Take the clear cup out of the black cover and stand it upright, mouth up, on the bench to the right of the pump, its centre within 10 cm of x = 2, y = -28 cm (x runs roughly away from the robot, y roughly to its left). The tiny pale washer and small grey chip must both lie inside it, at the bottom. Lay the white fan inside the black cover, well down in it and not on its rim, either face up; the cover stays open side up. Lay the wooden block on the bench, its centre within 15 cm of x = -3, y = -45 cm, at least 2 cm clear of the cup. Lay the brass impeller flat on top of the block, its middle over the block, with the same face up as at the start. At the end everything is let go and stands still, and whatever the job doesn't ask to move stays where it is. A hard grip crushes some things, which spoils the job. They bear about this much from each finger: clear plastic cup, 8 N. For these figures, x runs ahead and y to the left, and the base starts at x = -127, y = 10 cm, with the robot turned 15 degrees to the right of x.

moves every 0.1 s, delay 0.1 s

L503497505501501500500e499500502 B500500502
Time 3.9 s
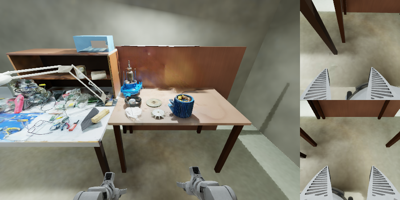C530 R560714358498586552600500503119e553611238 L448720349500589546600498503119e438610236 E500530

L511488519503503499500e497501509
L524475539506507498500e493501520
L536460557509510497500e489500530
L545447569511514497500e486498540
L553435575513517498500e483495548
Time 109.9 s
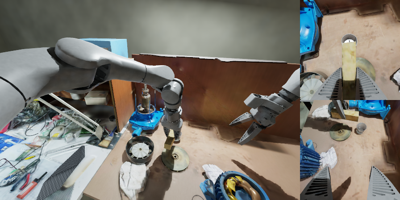C530 R610614361459591511526500597119e631525269 L533634374511597522589500455040e465509316 E500530

B512480486
B512480486
B512480486
B511480485
B511480485
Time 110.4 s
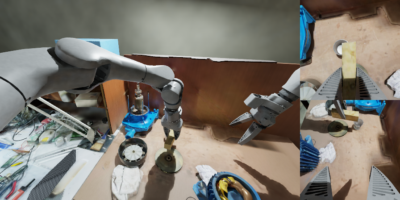C530 R611614363459591511526500597119e633525271 L534634376511597522590500456040e467509318 E500530

B511481485
B511481485
B512481485
B512480485
B512480485
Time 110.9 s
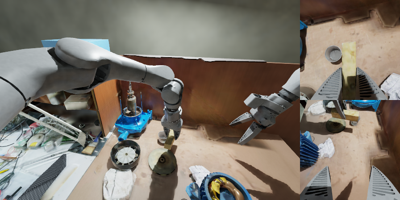C530 R612615362459591511526500596119e633526270 L535635376511597522589500455040e467510318 E500530

B512480485
B512480485
B512480486
B511480486
B511480485
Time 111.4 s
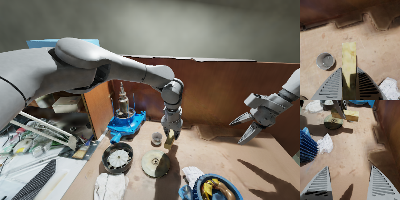C530 R612613364459591511527500596119e633525272 L535633378511597522589500455040e467508320 E500530

B511480485
B512480485
B512480485
B512481485
B512481485
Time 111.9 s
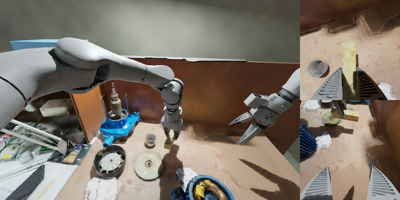C530 R609613366459591511526500596119e630524273 L532633379511597522589500455040e464508321 E500530

B512481485
B512480485
B509484490
B507488494
B504493497
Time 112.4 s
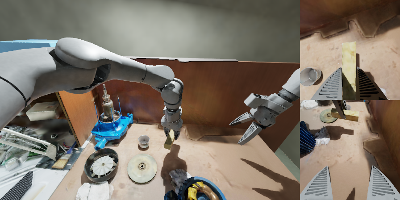C530 R603615365459591511526500596119e624526272 L527635378511597522589500455040e458510320 E500530

B503496499
hold
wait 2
L500507500500500500490
L500513500
L499516501
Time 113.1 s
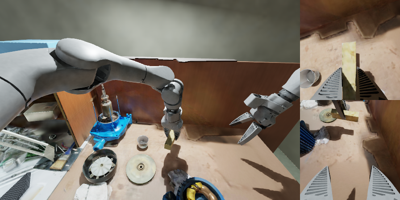C529 R610610359459591511526500597119e631521267 L533631372512597522590499456040e465505314 E500530

L498517501
L499517501
L499517501
L499517501
L498516501
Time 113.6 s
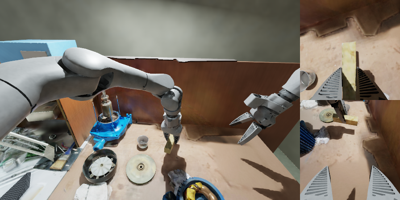C529 R610610359459591511526500597119e631521267 L533639372512597522590499456040e466510315 E500530

L498516501
L499517501
L499517501
L499517501
L499517501
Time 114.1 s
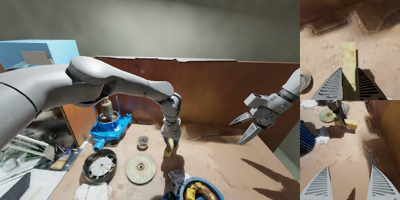C529 R610610359459591511526500597119e631521267 L533646372512597522590499456040e468515315 E500530

L499517500
L498511500
L498511501
L499514502
L499511501
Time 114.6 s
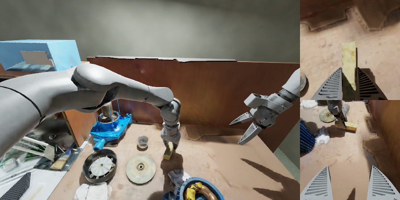C529 R610610359459591511526500597119e631521267 L533652372512597522590499456040e469518315 E500530

L499508500
L498508502
L498506502500500501519
L498503501500500501519
L498502499500501501514
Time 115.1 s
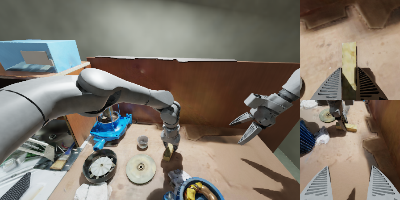C529 R610610359459591511526500597119e631521267 L534655373512597522590499456049e471521315 E500530

L497502498
L497502499
L497502499
L498502499
L499495500500500500511
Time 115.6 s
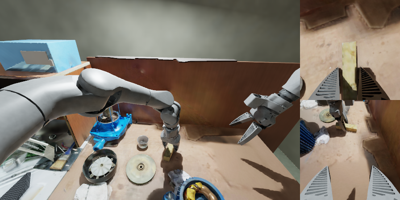C529 R610610359459591511526500597119e631521267 L533655372511597522590500456056e471521315 E500530

L499489500500500500511
L500484501500500500507
L501483500
L501483500
L500483500500500500513
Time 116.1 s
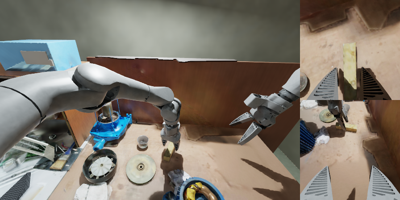C529 R610610359459591511526500597119e631521267 L533650372511597522589500455067e470518315 E500530

L500482501500500500513
L501482501500500499508
L501483501
L500483500
L500483500
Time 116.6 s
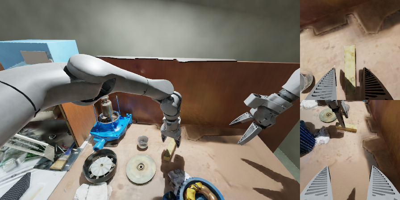C529 R610610359459591511526500597119e631521267 L533643372511597522589500455079e467513315 E500530

L500485501
L501491501
L501496500
L501498499
L501498499
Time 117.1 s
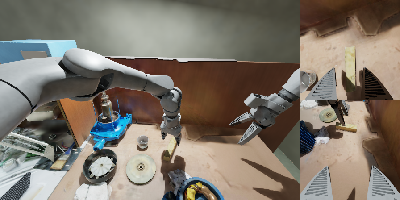C529 R610610359459591511526500597119e631521267 L533639372511597522589500455079e466510315 E500530

L501498500
L501498500
hold
hold
hold
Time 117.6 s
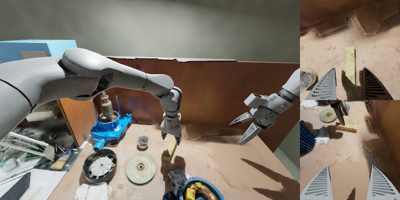C529 R610610359459591511526500597119e631521267 L533638372511597522589500455079e465509315 E500530

hold
L488499503500500502500e498497500
L455496509499502505500e484487501
L412491511498503508500e465474501
L376484505496503510500e448462497
L361477488492501510500e439456490
L365474467488498508500e437458482
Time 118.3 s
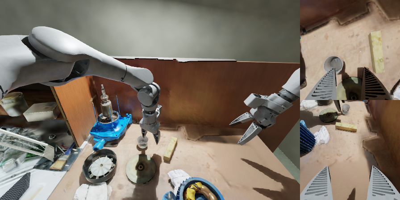C529 R610610359459591511526500597119e631521267 L495636372500599516587507451079e452499314 E500530

L387475450487496504500e440463477
L418479447488496500500e450472477
L454485463492497499500e468483483
L481492485497498499500e487493492
L495498497
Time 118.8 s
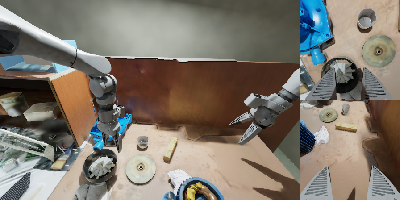C529 R609610359459591511526500597119e631521267 L453627351496600497589502454079e429486305 E500530

hold
L499501502
L499501502
hold
hold
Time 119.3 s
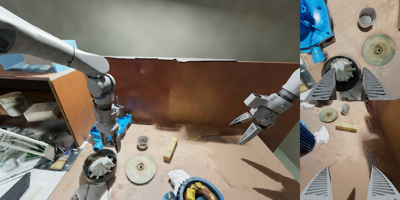C529 R609610359459591511526500597119e631521267 L452627350496600497589502455079e427486305 E500530

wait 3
L491503507500496500500e495504501
L465509521502485498500e480515501
L430519529502473496500e463526498
L402527526502466497500e454534495
L397530512501467499500e457534492
L423524496500477500500e469524492
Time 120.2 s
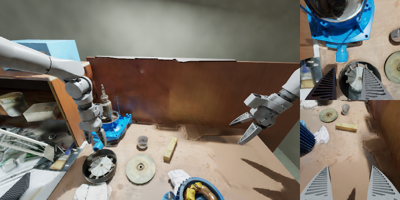C529 R609610359459591511526500597119e631521267 L424634362500600501599500490079e416494304 E500530

L464512492499489500500e485511495
L492503498500497499500
hold
hold
hold
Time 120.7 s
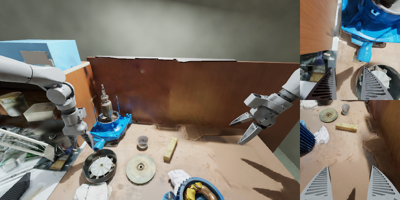C529 R609610359459591511526500597119e631521267 L409639361500600501600500505079e409500302 E500530

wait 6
L501506500
L502512501
L502515503500500501500
L502513504
L503513503
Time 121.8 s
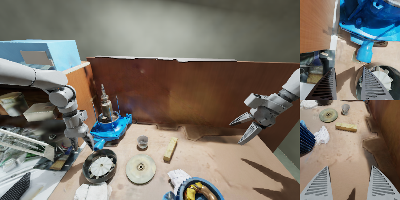C529 R609610359459591511526500597119e631521267 L410643360500600499600500504079e410502303 E500530

L503514503
L502513503
L502512503
L502512502
L502511502
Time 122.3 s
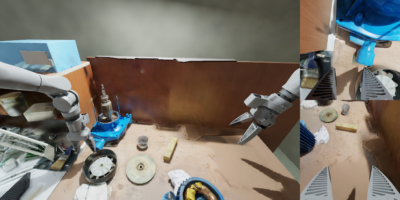C529 R609610359459591511526500597119e631521267 L411649361500600500600500505079e411505305 E500530

L502510502
L501506502
L501506502
L502507502
L502507502
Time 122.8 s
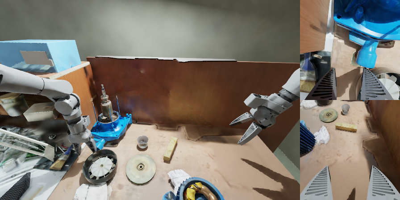C529 R609610359459591511526500597119e631521267 L411652361500600499600500505079e412508306 E500530

L501506502
L501506502
L501506502
L501504503
L501503503
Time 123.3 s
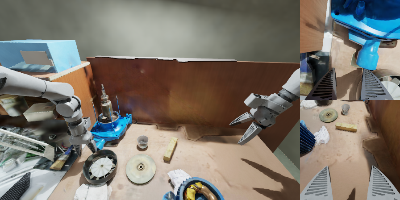C529 R609610359459591511526500597119e631521267 L411655360500600499600500505079e412509307 E500530

L501503503
L501504502
L501504502
L501502503
L501502503
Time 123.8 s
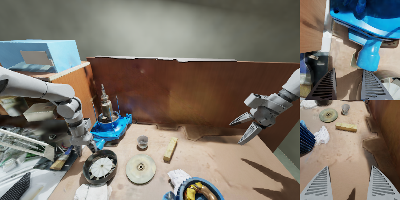C529 R609610359459591511526500597119e631521267 L411656360500600499600500505079e413510307 E500530

L501503502
L500503502
L501503502
L501503503
L501503503
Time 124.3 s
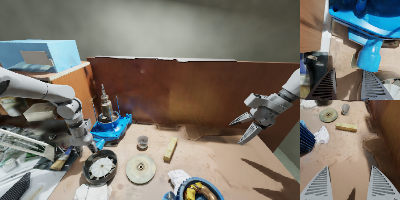C529 R609610359459591511526500597119e631521267 L411657360500600499600500505079e413511307 E500530

L501503503
L501503502
L501503503
L500503503
L500503503
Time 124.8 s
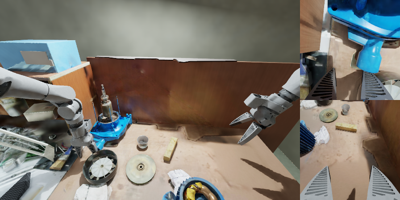C529 R609610359459591511526500597119e631521267 L411658361500600499600500505079e413512308 E500530

L500503502
L500502502
L500502503
L500503503
L500503503
L501502503
L501502503
L500502503
L500503503
L500503503
L501502503
L500502502
L500502502501500501460
L500502503501500501460
L500500500500500500460 B500500500
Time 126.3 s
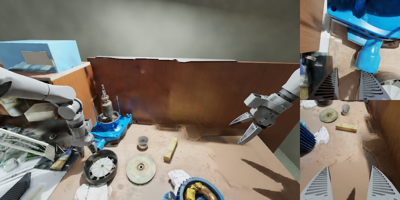C529 R608612364459591511526500596119e630524271 L411661367500600500600500504051e412515313 E500530

L500500500500500500468 B500500500
L500500500500500500477
hold
hold
hold
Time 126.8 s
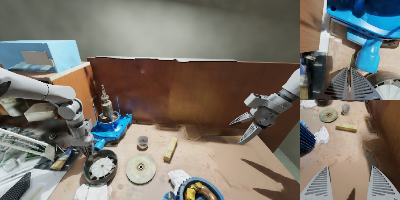C528 R609610359459591511526500597119e631521267 L412658361500600500600500505005e413511307 E500530

L500494501
L500488501500500500507
L500488500
L500488499
L500486498
L501485499
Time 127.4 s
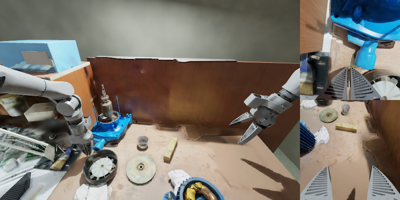C528 R609610359459591511526500597119e631521267 L412653361500600500600500504005e412508306 E500530

L501485500
L500490500
L501490499
L501488498
L502485498
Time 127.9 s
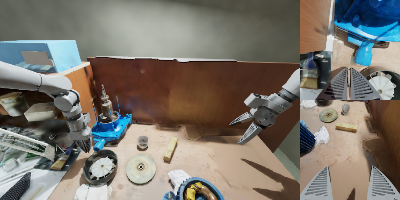C528 R609610359459591511526500597119e631521267 L412647361500600500600500505005e411504304 E500530

L501485499
L502485499
L501487499
L505490496500502500500
L508491493500504500500
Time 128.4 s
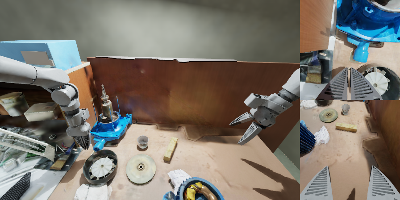C528 R609610359459591511526500597119e631521267 L413640361500600500600500504005e410500302 E500530

L510491493500504500500
L509490494500504500500
L510491494500503500500
L508493495500503500500
L509494495500503500500
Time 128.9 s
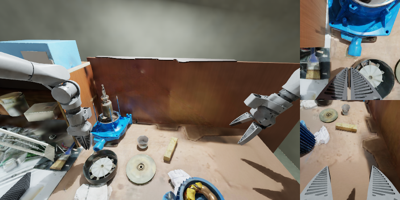C528 R609610359459591511526500597119e631521267 L417635357500600500600500497005e408495299 E500530

L510494494500504500500
L511495493500504500500
L510495494500503500500
L509496495500503500500
L509496496501503499500
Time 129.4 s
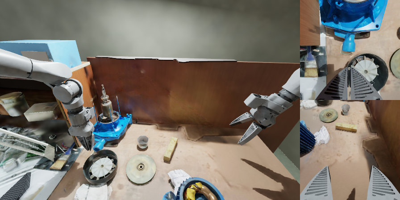C528 R609610359459591511526500597119e631521267 L422632353499600499600500491005e408493297 E500530

L507497497
L505497498501502500500
L506498498
L506498498500502500500
L506498498
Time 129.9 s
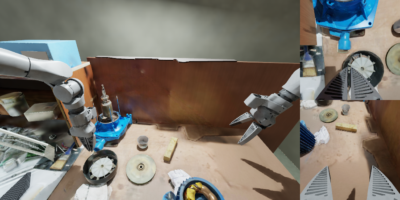C528 R609610359459591511526500597119e631521267 L425631351500600500599500487005e407491296 E500530

L506498497500502500500
L505498497
L504498498
L504499499500501500500
L504499500
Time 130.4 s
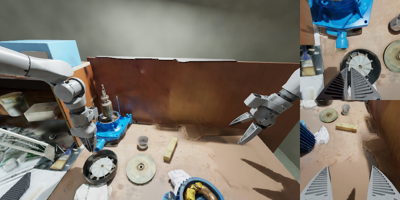C528 R609610359459591511526500597119e631521267 L427630349500600499599500484005e407490295 E500530

L504499500
L504499500500501500500
L504499500
L503499500
L503499500501501499500
